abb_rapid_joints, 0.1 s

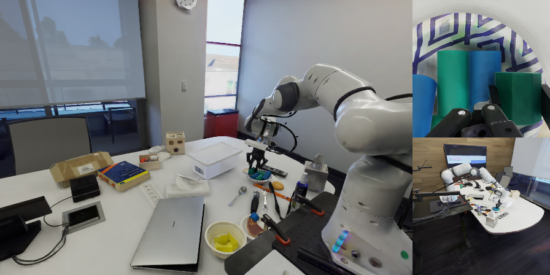R joints -25 71 -11 -68 30 124 29, 598 -315 55, -3 32 -95, 98 18 3, 38. Camera -87 580 657, 74 -57 -35, -60 -80 3
MoveAbsJ [-24.7,70.7,-10.8,-67.7,30.1,123.8,28.9], vmax, fine, tool0;
g_MoveTo 37.7;

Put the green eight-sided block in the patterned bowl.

MoveAbsJ [-24.6,71.6,-11.6,-65.7,29.4,121.6,31.1], vmax, fine, tool0;
g_MoveTo 5.3;
